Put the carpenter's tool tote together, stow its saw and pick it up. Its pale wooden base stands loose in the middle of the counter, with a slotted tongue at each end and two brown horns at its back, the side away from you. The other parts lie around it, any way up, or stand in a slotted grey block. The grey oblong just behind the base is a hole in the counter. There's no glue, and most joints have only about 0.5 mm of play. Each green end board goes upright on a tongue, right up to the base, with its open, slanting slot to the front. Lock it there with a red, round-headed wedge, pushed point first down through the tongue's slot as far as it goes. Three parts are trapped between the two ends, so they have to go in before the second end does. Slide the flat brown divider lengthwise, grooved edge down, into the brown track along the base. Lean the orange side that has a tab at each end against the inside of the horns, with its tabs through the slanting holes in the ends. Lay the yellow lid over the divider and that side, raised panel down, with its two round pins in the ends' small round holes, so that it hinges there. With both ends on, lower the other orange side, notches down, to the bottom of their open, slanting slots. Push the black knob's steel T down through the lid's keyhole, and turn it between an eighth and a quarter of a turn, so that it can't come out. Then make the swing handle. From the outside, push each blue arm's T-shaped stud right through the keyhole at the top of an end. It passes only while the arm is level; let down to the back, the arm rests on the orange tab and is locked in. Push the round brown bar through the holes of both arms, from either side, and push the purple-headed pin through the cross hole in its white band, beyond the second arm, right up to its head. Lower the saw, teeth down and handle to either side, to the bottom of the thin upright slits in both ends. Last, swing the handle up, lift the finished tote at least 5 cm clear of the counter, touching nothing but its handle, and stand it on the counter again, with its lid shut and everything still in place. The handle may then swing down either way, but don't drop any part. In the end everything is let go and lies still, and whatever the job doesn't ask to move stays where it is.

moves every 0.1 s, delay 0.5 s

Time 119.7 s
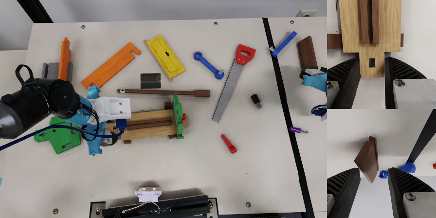C570 R603646331501571570400497505045 L465657290528596502513499401032

R510494509503501498500
R507494508503501498500
R507494508503501498500
R506495510503501498500
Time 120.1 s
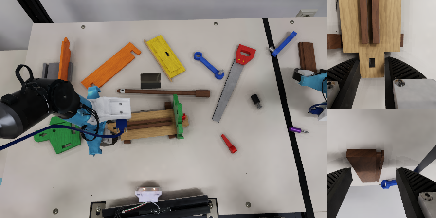C570 R606653334498573568400495503064 L465657290528596502513499401032

R506495511503501498500
R506497511503501498500
R505499510502501498500
R504501510
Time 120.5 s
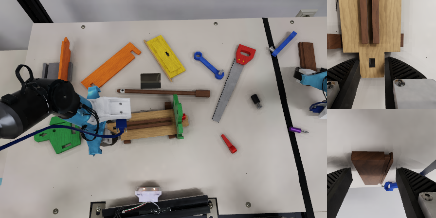C570 R608655336498573569400495503064 L465657290528596502513499401032

R504503509
R503503506
R503502503
R503502500
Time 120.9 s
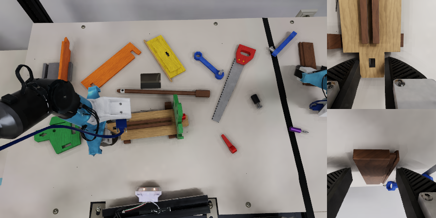C570 R609655338499571570400495504064 L465657290528596502513499401032

R503503500
R503502500499502499462
R503502500499502499462
R502502500499502499475
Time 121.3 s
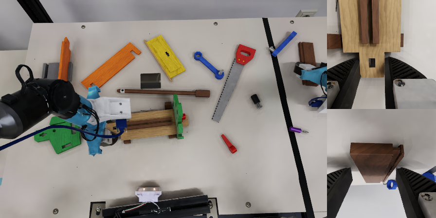C570 R609655341499570571400495503064 L465657290528596502513499401032

R502502499499501499484
R502502499499501499484
R502502499499501499484
R502502499
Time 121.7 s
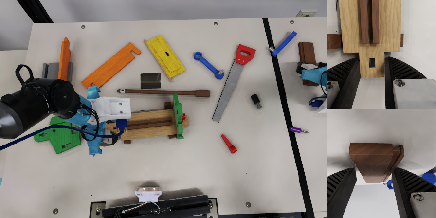C570 R609655341499570571400496503047 L465657290528596502513499401032

R501502499
R501502499
R501502499
R501502498
R501502498
R501502498
R501502498
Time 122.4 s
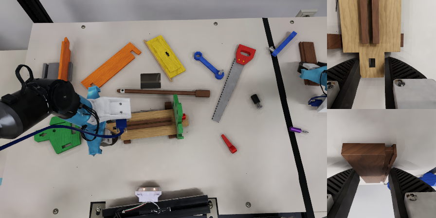C570 R609655341500570571400496504042 L465657290528596502513499401032

R501487498 L500500500500500500516
R501472498 L500500500500500500516
R502464498 L500500500500500500514
R503456500
R499455505503495491490 L497487499
R492457508503490485490 L493475498
R487465509502486480490 L492470498
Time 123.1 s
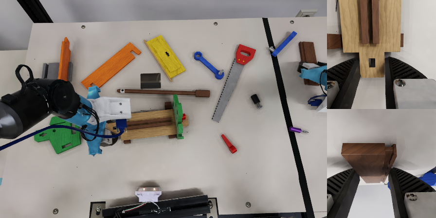C570 R609655341500571570400495505042 L465657290528596502513499401039

R488471509501486478490 L491472498
R493475508501488479490 L491472488502499498500
R496478507501489480490 L490470478503498496500
R497479507501491482490 L490470471504498495500
